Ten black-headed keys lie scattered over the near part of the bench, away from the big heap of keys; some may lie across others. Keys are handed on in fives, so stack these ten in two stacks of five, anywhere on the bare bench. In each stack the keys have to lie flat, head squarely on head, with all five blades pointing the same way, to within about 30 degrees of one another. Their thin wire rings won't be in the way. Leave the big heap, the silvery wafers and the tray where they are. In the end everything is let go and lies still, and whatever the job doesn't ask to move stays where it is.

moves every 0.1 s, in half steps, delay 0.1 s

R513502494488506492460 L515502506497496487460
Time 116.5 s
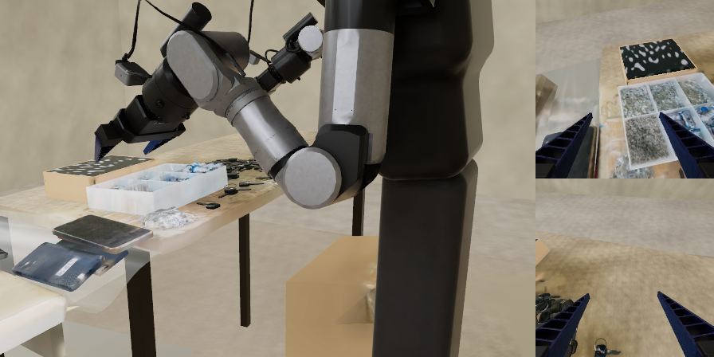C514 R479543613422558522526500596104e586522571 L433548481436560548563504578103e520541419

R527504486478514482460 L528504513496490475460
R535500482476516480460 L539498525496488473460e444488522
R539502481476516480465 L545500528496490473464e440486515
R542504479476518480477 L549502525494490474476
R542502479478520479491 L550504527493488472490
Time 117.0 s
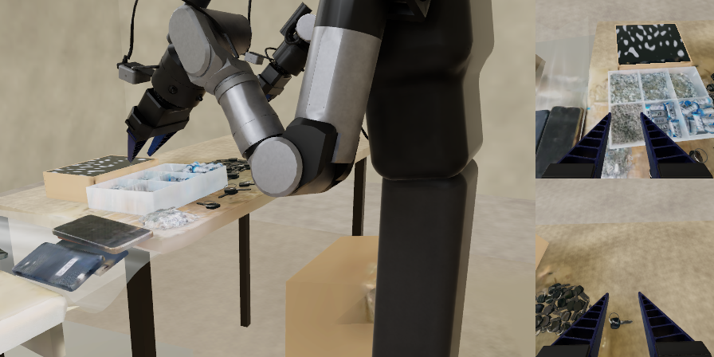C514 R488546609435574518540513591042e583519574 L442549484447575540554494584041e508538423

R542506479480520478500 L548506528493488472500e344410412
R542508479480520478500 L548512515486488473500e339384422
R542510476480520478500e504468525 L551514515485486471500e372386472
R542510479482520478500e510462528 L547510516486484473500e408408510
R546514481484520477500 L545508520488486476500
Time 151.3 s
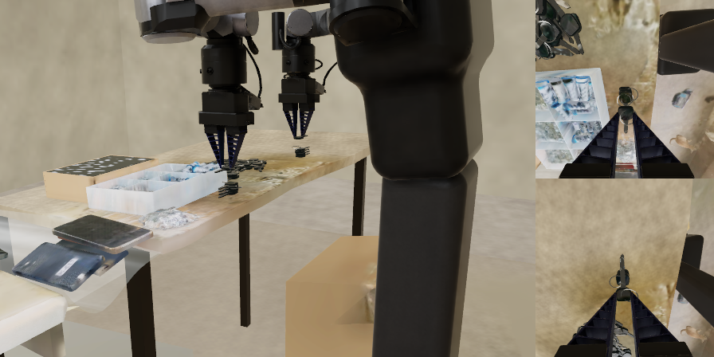C514 R523560593505600498578494437023e585478592 L481560503504600498584495447022e465481444

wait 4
R503512503 L502512506
R507524505 L506526511
R511530504 L509530508
R510530502 L505528503499498498490
R506526501 L504522502
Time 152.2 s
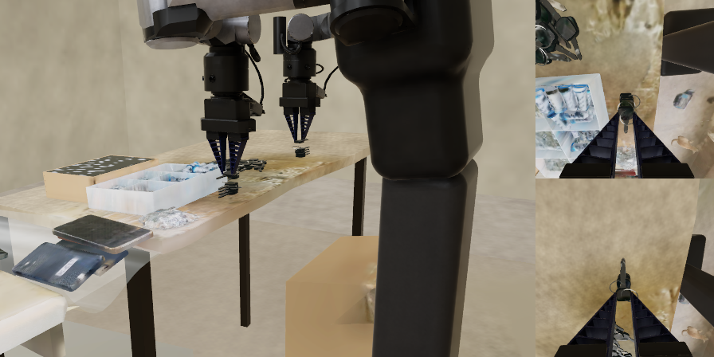C514 R524563594505600498577495437023e586479592 L482564504504600498584496446022e465483446

R504522499 L503520500
R503514497500498500515 L502512499500498500514
R504508499500498500515 L502506499500498500513
R503504500500498500511 L502502499500500500509
hold
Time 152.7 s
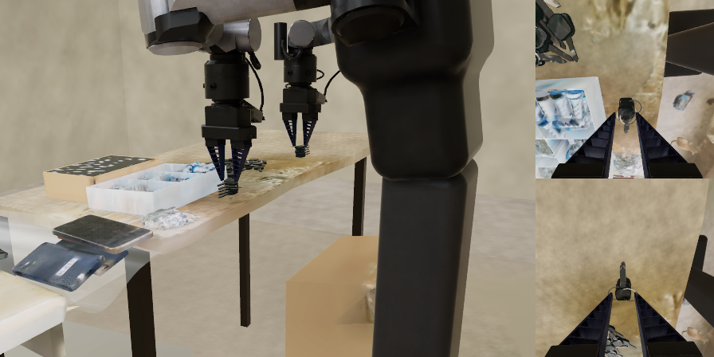C514 R524566594504600498578495437035e586480591 L482567504504600498585496447033e466484446

hold
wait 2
R503488500 L500486500
R502474499 L500472500
R495456497 L497452500
R489444493 L496444495
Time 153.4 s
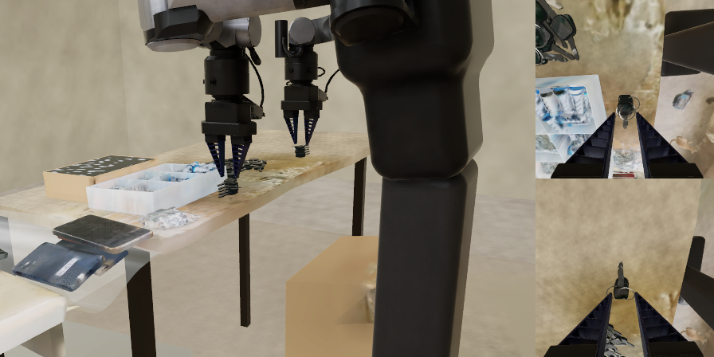C514 R525563594505600498578494438036e586479592 L482564504504600497585495447033e465483446

R478444482501502502540 L486444483500500500540
R467448472501502502540 L478448469500502500540
R475470479498498501529 L484468480500502500530
R488488492498498501510 L496488495502500499511
hold
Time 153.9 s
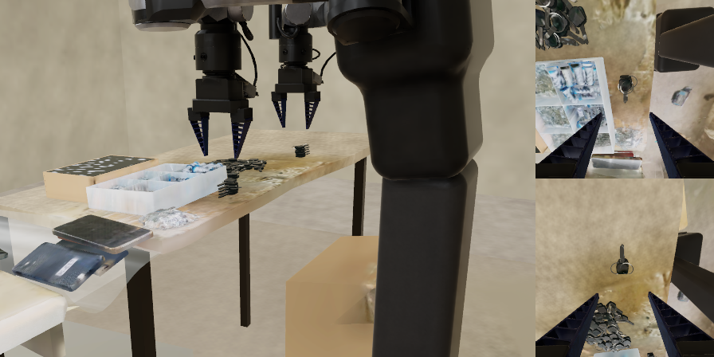C514 R521553590505600498578495437077e584476592 L479553500504600497584495447074e463477441

R497498497
R497498497
R497498497
hold
hold
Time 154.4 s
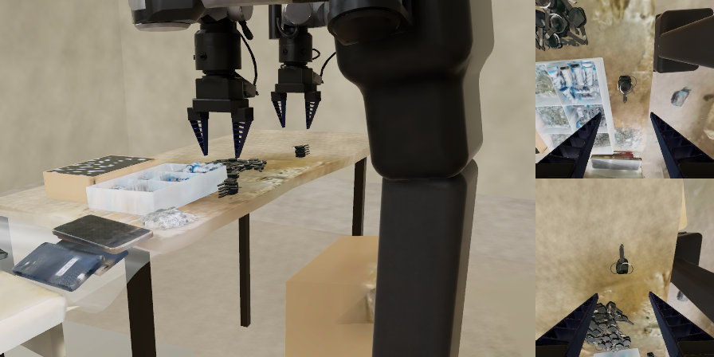C514 R521553590505600498578495437078e584476592 L479553500505600498584495447076e463477441

hold
hold
hold
hold
hold
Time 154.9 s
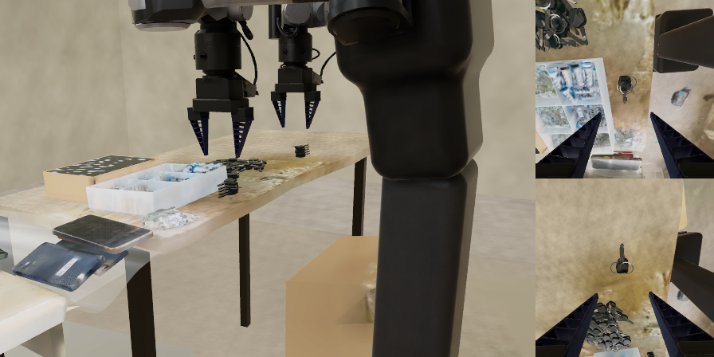C514 R520553590505600498578495437078e584476592 L479553500505600498584495447076e463477441

hold
hold
hold
hold
hold
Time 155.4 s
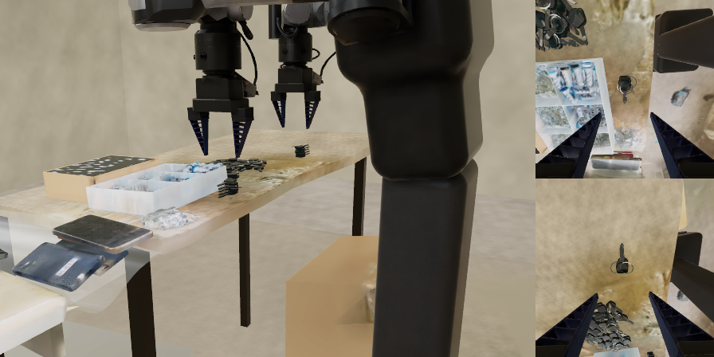C514 R520553590505600498578495437078e584476592 L479553500505600498584495447076e463477441

done
